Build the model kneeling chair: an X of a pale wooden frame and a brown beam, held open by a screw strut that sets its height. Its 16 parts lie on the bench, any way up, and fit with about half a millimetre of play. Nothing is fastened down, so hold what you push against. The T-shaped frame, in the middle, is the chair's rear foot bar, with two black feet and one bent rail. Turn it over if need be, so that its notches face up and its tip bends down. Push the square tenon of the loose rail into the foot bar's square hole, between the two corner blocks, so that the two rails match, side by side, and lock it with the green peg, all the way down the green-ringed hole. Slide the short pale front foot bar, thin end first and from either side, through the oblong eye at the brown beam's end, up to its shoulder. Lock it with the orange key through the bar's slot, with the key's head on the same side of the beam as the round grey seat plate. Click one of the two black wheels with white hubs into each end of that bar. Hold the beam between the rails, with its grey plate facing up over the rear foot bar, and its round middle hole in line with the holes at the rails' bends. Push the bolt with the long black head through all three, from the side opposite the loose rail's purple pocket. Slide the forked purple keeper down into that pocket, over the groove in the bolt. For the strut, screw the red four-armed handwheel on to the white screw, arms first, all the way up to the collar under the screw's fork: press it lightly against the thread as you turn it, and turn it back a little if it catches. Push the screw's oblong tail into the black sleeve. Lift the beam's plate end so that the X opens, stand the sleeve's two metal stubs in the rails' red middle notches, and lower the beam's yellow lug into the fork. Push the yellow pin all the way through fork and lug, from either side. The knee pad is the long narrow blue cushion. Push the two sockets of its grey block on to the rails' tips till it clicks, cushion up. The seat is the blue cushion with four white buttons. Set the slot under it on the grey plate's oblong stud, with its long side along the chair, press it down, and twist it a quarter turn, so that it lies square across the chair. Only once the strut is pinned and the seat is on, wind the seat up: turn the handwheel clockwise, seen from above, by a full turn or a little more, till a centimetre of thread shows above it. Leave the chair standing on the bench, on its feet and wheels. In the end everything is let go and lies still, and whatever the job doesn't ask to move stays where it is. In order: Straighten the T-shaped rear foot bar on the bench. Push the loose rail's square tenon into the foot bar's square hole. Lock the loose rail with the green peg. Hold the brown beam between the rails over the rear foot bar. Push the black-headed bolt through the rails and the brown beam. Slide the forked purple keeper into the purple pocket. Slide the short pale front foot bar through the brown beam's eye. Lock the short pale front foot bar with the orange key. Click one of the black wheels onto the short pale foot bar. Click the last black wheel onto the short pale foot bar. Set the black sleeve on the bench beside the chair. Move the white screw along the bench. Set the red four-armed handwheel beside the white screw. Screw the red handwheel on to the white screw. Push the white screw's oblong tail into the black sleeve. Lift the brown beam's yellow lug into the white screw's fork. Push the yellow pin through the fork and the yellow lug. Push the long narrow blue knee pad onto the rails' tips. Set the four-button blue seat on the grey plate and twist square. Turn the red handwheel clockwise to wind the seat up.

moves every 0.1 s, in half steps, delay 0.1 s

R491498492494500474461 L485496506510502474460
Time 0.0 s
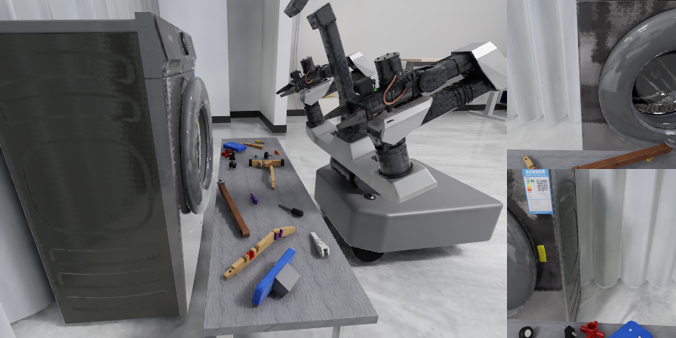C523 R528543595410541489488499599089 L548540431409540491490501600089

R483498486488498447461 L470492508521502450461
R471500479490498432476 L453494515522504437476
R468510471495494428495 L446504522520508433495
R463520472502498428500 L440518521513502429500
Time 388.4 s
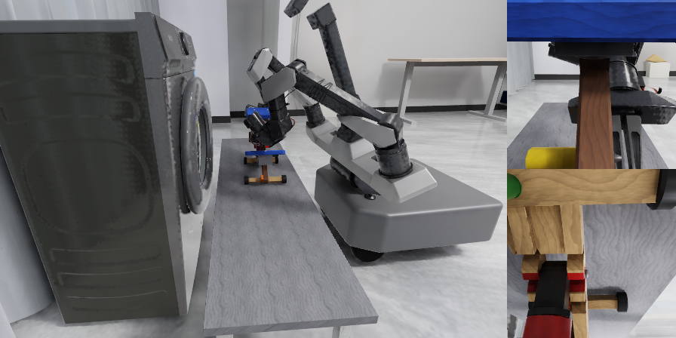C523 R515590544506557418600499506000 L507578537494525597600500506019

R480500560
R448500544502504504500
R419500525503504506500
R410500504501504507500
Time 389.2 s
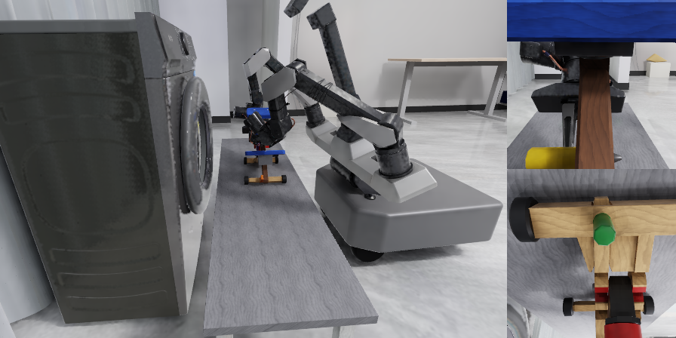C523 R501589550505557418600498505000 L507578537494525597600500506019

R499500477
R510500494
R521500507 L500500500502500501490
R531500511 L500498500
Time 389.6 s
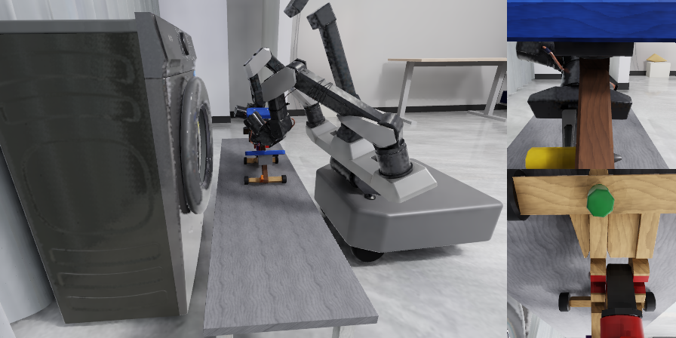C523 R502589546505556418600501506000 L507578537494525597600500506019

R535500511
R536500505 L500498500503500499490
R540502498
R538502489 L498498499
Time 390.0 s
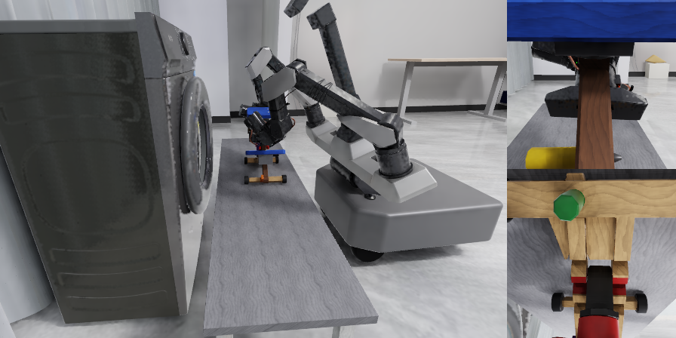C523 R509589547503557418600501505000 L507577537494524597600499506019

R528502486 L500498500502500501490
R522500481
R516500477 L500498500
R506500501
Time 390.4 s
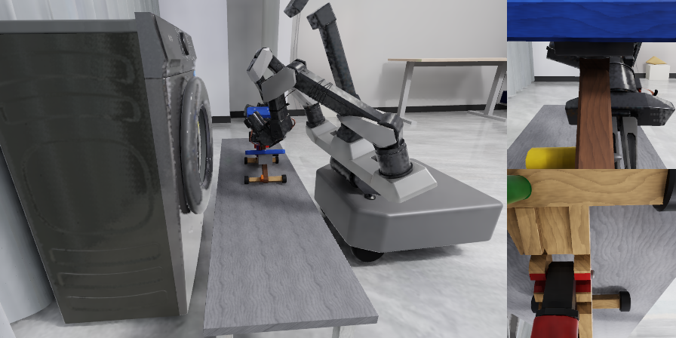C523 R514590544505558418600499505000 L507577537494524597600499506019

R505498524 L500498500502500501490
R492498546
R480500560
R467480546502504504500
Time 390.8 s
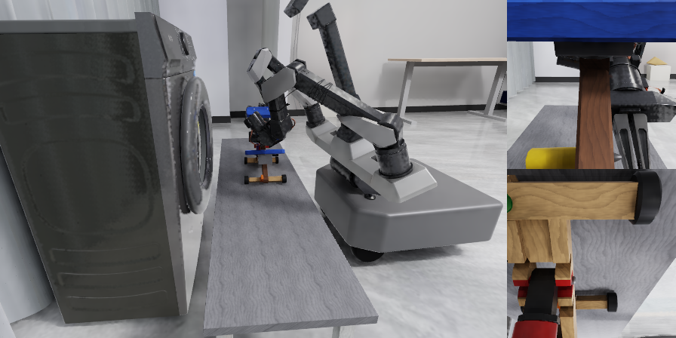C523 R517590550508556418600497508000 L507577537494523597600499507019

R459462527502504505500
R456452517500502509500
R457458515501504510500
R464466512501504507500
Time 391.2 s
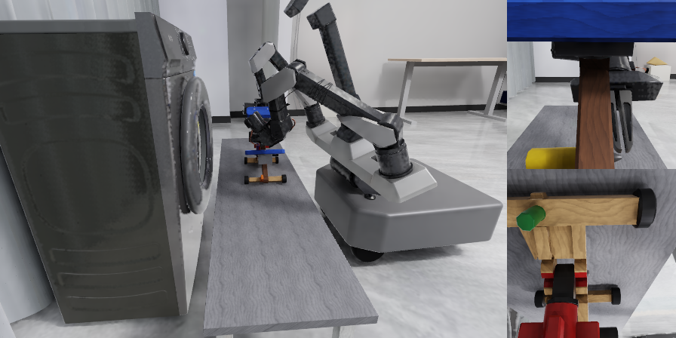C523 R512583554507557418600497507000 L507577537494523597600500507019

R474480509501502507500
R477484508502502505500
R479484509
R476482510501500507500
